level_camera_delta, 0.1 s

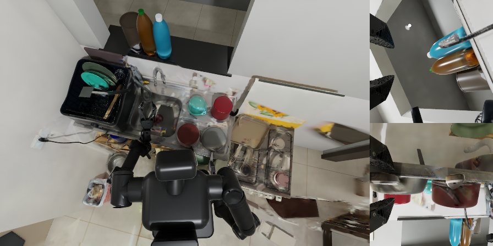R 181 1319 145, -13 -3 99, -6 -100 -4, 49. L -237 1029 484, 11 -63 77, -96 -28 -9, 49. Camera 1450, -1 95 32, 100 1 0

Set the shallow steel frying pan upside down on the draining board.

R517499476500500500501 L500500500500500500501
